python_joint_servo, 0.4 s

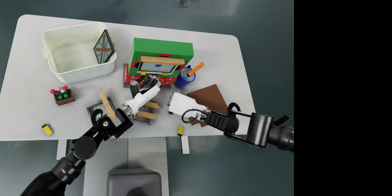R joints 77 -30 -26 87 -125 -10 -6, 402 -96 37, 0 0 -100, 19 98 0, 37, tips -65 118 176, -73 175 192, -67 123 143, -86 121 132, -107 126 124. L joints -24 7 -50 -84 -121 12 -5, 487 60 120, 89 9 -45, 9 -100 -3, 0, tips 31 124 189, 33 162 198, 40 128 150, 61 130 141, 82 136 135. Camera 195 170 748, 31 -19 -93, 0 -98 20
right.servo_j([1.351, -0.521, -0.449, 1.520, -2.190, -0.169, -0.105])
right.gripper.move(0.037)
right.move_thumb(-0.065, 0.118, 0.176)
right.move_index(-0.073, 0.175, 0.192)
right.move_middle(-0.067, 0.123, 0.143)
right.move_ring(-0.086, 0.121, 0.132)
right.move_little(-0.107, 0.126, 0.124)
left.servo_j([-0.415, 0.127, -0.878, -1.458, -2.109, 0.208, -0.079])
left.gripper.move(0.000)
left.move_thumb(0.031, 0.124, 0.189)
left.move_index(0.033, 0.162, 0.198)
left.move_middle(0.040, 0.128, 0.150)
left.move_ring(0.061, 0.130, 0.141)
left.move_little(0.082, 0.136, 0.135)

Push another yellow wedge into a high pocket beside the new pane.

right.gripper.move(0.041)
right.move_thumb(-0.065, 0.119, 0.176)
left.servo_j([-0.475, 0.140, -0.846, -1.407, -2.156, 0.200, -0.054])
left.move_index(0.033, 0.162, 0.197)
